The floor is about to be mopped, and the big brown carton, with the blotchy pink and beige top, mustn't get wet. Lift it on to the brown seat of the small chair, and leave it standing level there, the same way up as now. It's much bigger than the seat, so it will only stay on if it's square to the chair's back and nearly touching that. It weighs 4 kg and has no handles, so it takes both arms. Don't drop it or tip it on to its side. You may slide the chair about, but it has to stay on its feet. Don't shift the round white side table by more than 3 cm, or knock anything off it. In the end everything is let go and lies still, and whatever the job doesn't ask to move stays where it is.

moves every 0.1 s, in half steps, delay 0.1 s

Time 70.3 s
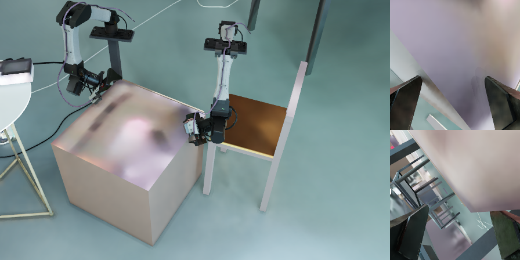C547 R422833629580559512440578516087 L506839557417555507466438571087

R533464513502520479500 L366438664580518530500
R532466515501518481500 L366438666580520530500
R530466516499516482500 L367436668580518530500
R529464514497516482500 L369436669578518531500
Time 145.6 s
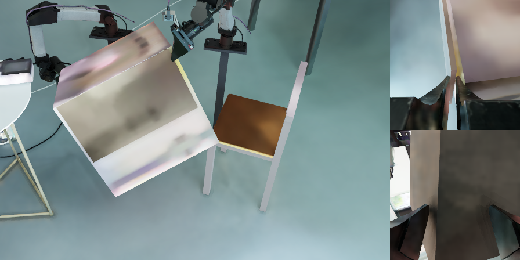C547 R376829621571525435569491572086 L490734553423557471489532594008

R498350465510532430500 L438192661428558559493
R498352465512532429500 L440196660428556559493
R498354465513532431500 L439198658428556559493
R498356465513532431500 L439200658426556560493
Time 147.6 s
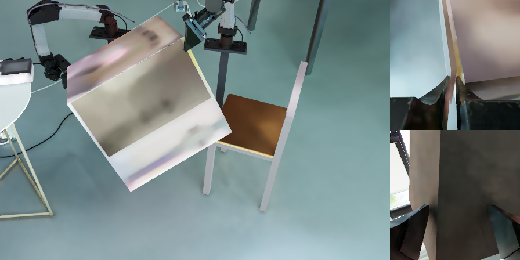C547 R384823621575523438565491575086 L501729559425558468485532593008

R501380468518532430500 L438222655424554559493
R506378471518530430500 L443222657424554559493
R508376470520528429500 L446224659424554559493
R507376469521526431500 L446228659424554559493
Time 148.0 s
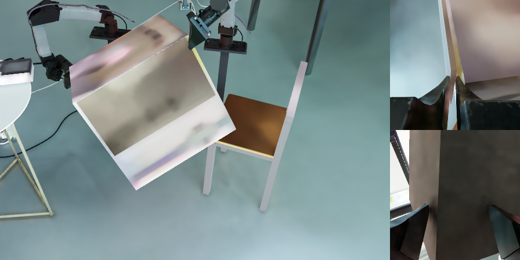C547 R387823621577522440563491577086 L506728563426559466483532593008

R505374469521526431500 L446232659424554559493
R506374471521526433500 L445238655422554559493
R506374471521526433500 L441242652422554559493
R508378470524526434500 L440246646421556557493
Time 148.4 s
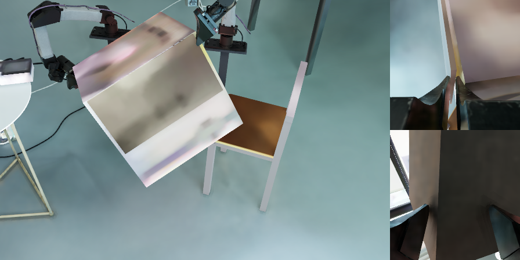C547 R391822621580520443559491580086 L513728569428559463479532592008

R509380468524526434500 L435248639421556557493
R511388467526526436500 L434252633421556555493
R512394469526526436500 L433258631421556555493
R514406471529526437500 L430264628422556553493
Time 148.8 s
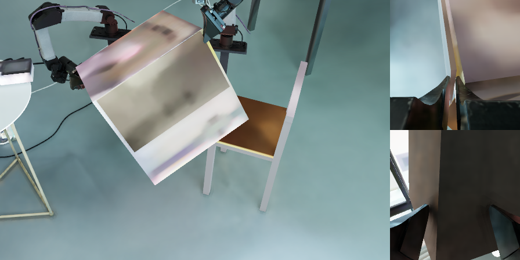C547 R395821620582518446556492582085 L519728573429558460475532591008

R517416474531526436500 L431274623424556552493
R518424476531526436500 L428282620426556552493
R520432475531526438500 L427292618425554550493
R516436476533524438500 L425294617425554550493
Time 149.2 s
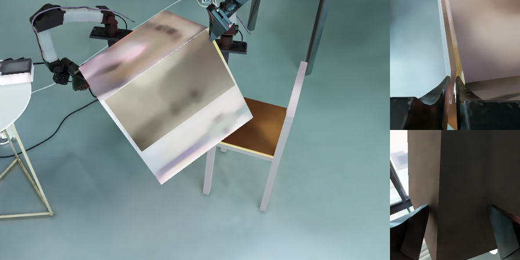C547 R398820619584517448554494584085 L525729576430558458472532591008

R513438475534522440500 L420298614427552547493
R502426472533522442500 L412296610427554549493
R494416466531522445500 L407294608427554549493
R488408466530522447500 L402294605429554549493
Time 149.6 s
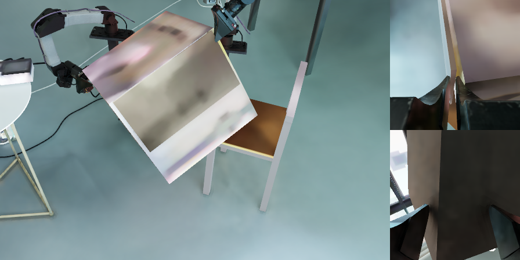C547 R402823619586516451551494586085 L530731580432558456469532590008

R488402466531520449500 L402294603429554549493
R489404470532522446500 L399294595429554549493
R489406472532522446500 L396294592432554550493
R489406472534524446500 L395294588432554550493
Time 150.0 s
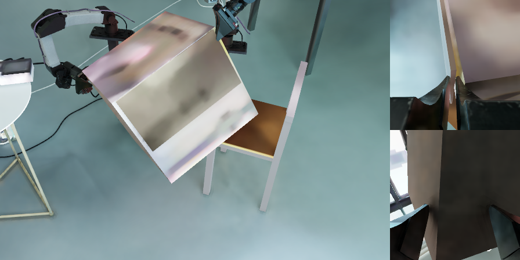C547 R402822618586515452549496587086 L531731582432558455468532589008

R489406472534524446500 L394294584431556548493
R490408474534524446500 L392294585431556548493
R490408474534524446500 L392294585431556548493
R490408474534524446500 L392294585431556548493
R490408474534524446500 L392292585431556548493
R491404471534522448500 L397298588433554549493
R491400469532522448500 L404304590435550549493
R492394467532520448500 L411312592437548548493
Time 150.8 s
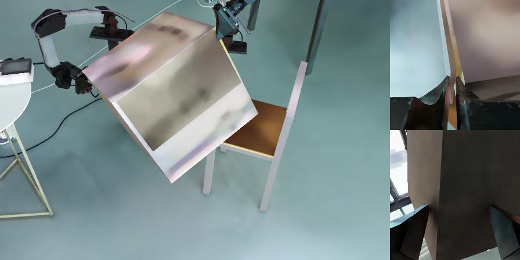C547 R401822618586515452549496587086 L531732583432558455468533589008

R494390466534518448500 L417318592439544548493
R495386464535516450500 L423328592444540548493
R495382462535516450500 L429338590449538547493
R495378457535514452500 L435350589453534546493
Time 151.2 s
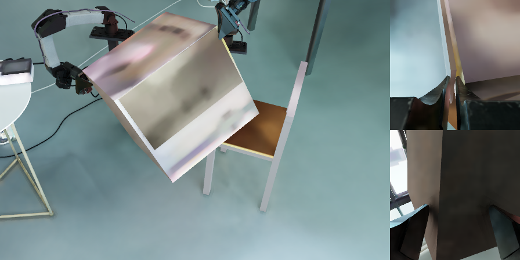C547 R402821617587515453548498588085 L534732585432556453466534588008

R497378457535512452500 L437360588459530544493
R497380457536512454500 L440370591463528543493
R499382456535512456500 L443382588467526541493
R499380456535512456500 L445390588470524540493
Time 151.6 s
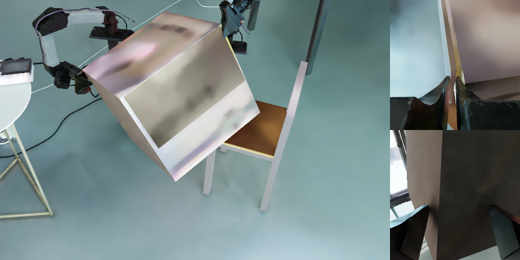C547 R403817615588515455545501589085 L538731588432553449462533586008

R501382456533512459500 L447400587474522537493
R501384456533510459500 L449408587476520537493
R503384455533510459500 L450414584479518536493
R503384453533510459500 L450420582481516535493
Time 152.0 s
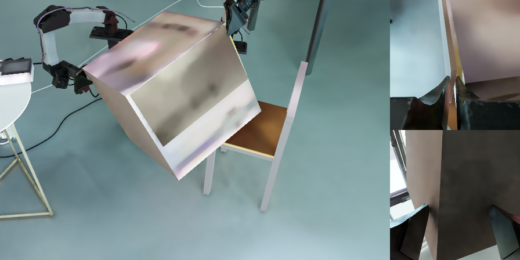C547 R404813612590516459541504591085 L542731591433550445457533584008

R503384455534512460500 L450426578483514534493
R503386455534512460500 L451430573485514534493
R504386457533512463500 L451436567488514531493
R504390457532514461500 L450440561488514531493
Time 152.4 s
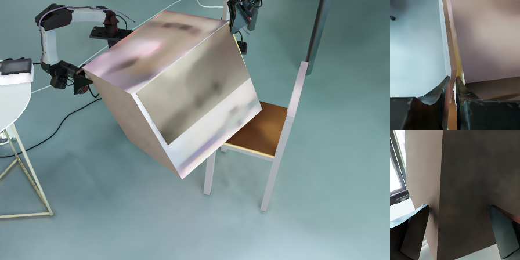C547 R405810609591516461538505592085 L546731593434548442452533582008

R504392459534514460500 L449442559490514530493
R504396463534514460500 L444442557490514528493
R503400468536516460500 L440442556490516528493
R501404470536516460500 L438442557490516528493
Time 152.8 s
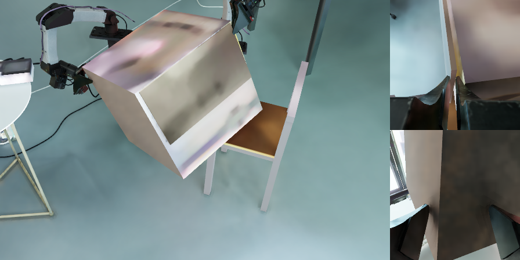C547 R405808608591516462537506593085 L547731594434547441451532581008

R501406470536518460500 L438442557490518528493
R501406470536518460500 L437442555489518526493
R501406470536518460500 L437442555491518526493
R501406470536518460500 L437442553491516526493
R501406470536518460500 L437442553491516526493
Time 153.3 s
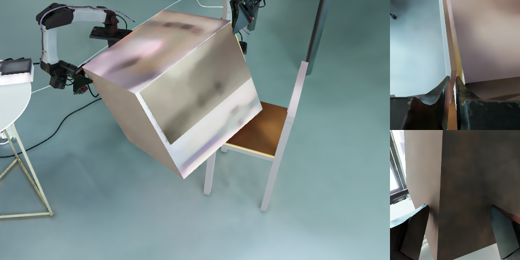C547 R405808608591516463537506593085 L547731594434547441451532581008

R503402468535516462500 L443446555492514528493
R505400463533514463500 L448452556494512527493
R511396459531512465500 L456458555495510526493
R514396456529512466500 L462462553497508526493
R517392453528510469500 L469468551497506526493
R518392451526510469500 L475472547499504525493
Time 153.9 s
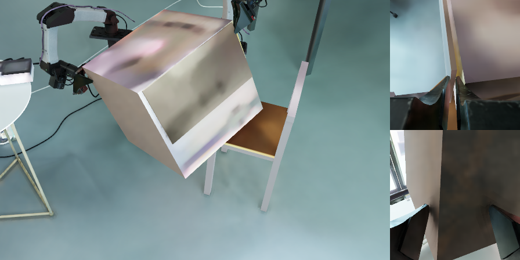C547 R406806606592517464535507593085 L549731595435546440449532580008

R520390448524510470500 L478478544501504525493
R520390448522510470500 L479482542503502524493
R520388448520510471500 L482486539505502524493
R520386448520510471500 L483490534506502525493
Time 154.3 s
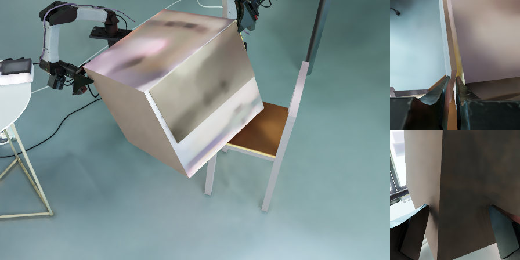C547 R407803602593519467532509594085 L553732597436545437446531578008

R520382448518510471500 L485494534508500525493
R522380447519510473500 L485496532508500525493
R522378447519510473500 L486496529509500524493
R524376447517510474500 L488494529509500522493
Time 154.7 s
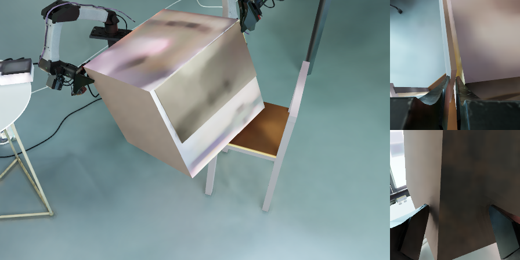C547 R409799598593520470528510595085 L557732598437542435442530576008

R524376447517508472500 L491494526508500520493
R524378449515508473500 L494494527508498519493
R527378450515510473500 L495494525508498519493
R528378454513510475500 L495496525510498518493
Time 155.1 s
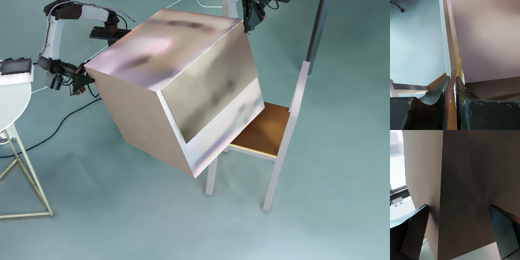C547 R410796595594521473525511596085 L559732598437541433439529574008

R530376455513510475500 L496496522510498518493
R532376453511508476500 L496498522509498516493
R532378453511508476500 L496498522509498516493
R532378455511508476500 L498500520509498516493
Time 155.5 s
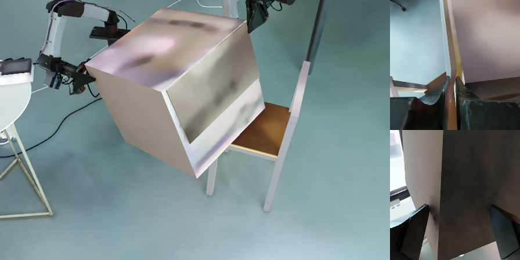C547 R412792592594523475523511597085 L563733598438539432437527573008

R533378457510506476500 L499500519509498516493
R533378459510506476500 L499502519510498514493
R535380462510506476500 L499502517510500514493
R534382467510506476500 L499502517510500514493
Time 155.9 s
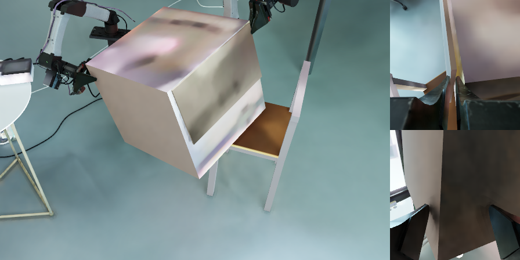C547 R414788588594524478520512597085 L566733598438538431435525572008

R532384469510506476500 L497504518510500514493
R532388469508508479505 L495504518510498512493
R527394473508508477500 L489502518510500512493
R527398477510510476500 L485502519509500510493
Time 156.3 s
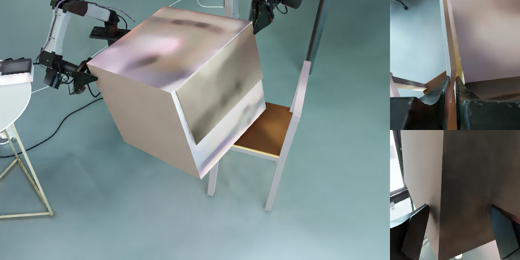C547 R415786587594525479518512598085 L568733598439537430434524571008

R525400478507510475500 L483502520509502510494
R525400478507510475500 L483502520509502510494
R525400478507510475500 L483502520511502509494
R525400478509510474500 L483502520511500509494
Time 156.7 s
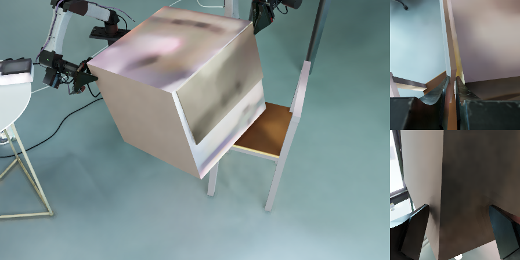C547 R415786587594526479518512598085 L568733598438537430434524571007

R525400478509510474500 L482502518511500509494
R525400478507510475500 L482502518511500509494
R525400478507510475500 L484502517511500509494
R525400480509510474500 L489502512509500508494
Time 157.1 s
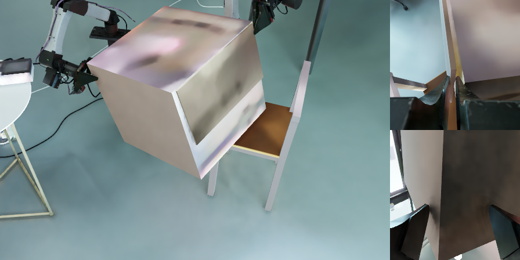C547 R415786587594526479518512598085 L568733598438537430434524571007

R525400480509510474500 L492502507506500505494
R525400480509510474500 L496500501503498503494
R525400480509510474500 L501500496500498500494
R525400480509510474500 L504500493500498500514
R525400478509510474500 L505498490500498500514
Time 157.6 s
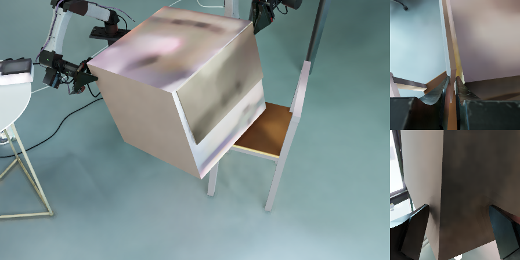C547 R415786587594526479518512598085 L568733598438537431434525571008

R525400480509510474500 L510496491500498500511
R525398480508510472500 L511498495
R525398480508510472500 L517494501502496499500
R525398480508510472500 L521492508499494498500
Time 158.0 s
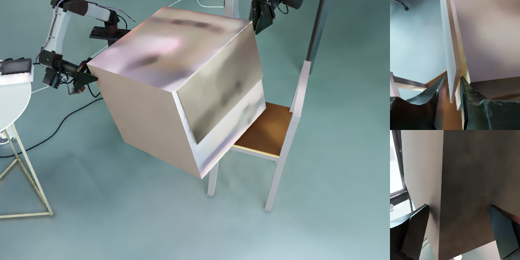C547 R415786587594527480518512598085 L569733598438536430433523571019

R500500500500500500500 L500500500500500500500
L500500500500500500500
R500496500 L499500496
R506482498502502491500 L503500495
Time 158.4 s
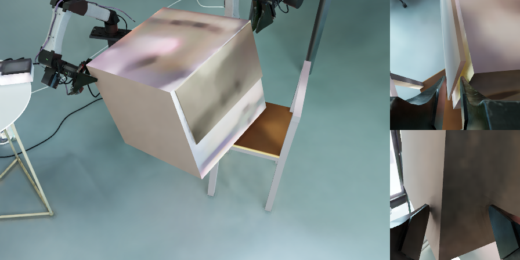C547 R414789587593531480516513598084 L570732600439536430431520570019

R513468496504502484500 L504500493
R515462495504504480500 L506500492
R515458493504504480505 L506500492
R515456493506504477500 L506500492
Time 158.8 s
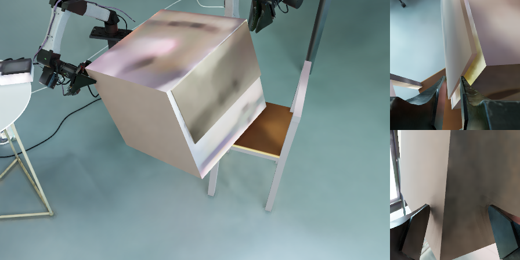C547 R412791587591536481514515598083 L569732600438536430431519570019

R514454492505506475500 L506500492
R512452490505506474500 L506500492
R512448490506508471500 L506500492496500495500
R512446490506508471500 L505500494
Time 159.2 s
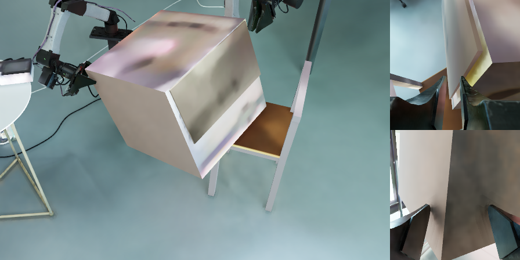C547 R411793587591538482512517598082 L570732600439536430432520570019

R514442492508510470500 L503500497
R514438492509510468500
R514438492509510468500
R514438492509510468505
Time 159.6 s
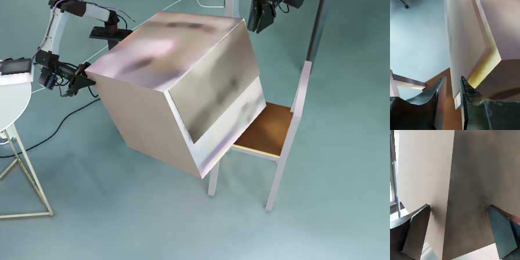C547 R411794587591539483511517598082 L570732599439536429432522570019

R516436491509510468500
R516434491509510468500
R516434491509510468500
R516434491509512468500
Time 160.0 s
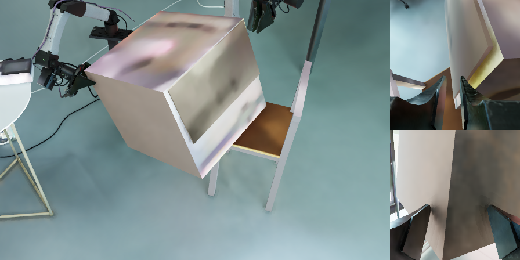C547 R410794587590539483511518598082 L570732599439536429432522570019

R518434490510512465500
R518434490510512465500
R518430490512514465500 L514502504499494498500
R518424490514514462500 L530504508499490498500
R520406490515516460500 L557506514498480494500
R524390489516520456500 L577508520500472492500
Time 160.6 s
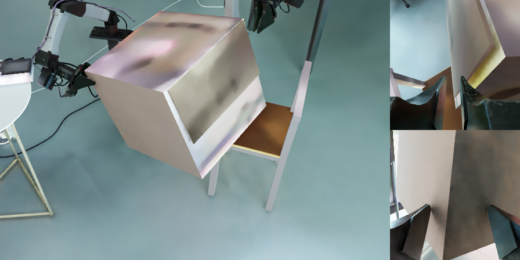C547 R410794587590540483510518598082 L573732600442536427429522567019

R526380488518520455500 L592510528498466488500
R528372487519520452500 L598512535500464485500
R531362486517520453500 L604514546502462485500
R535352485518520455500 L606516554504460484500
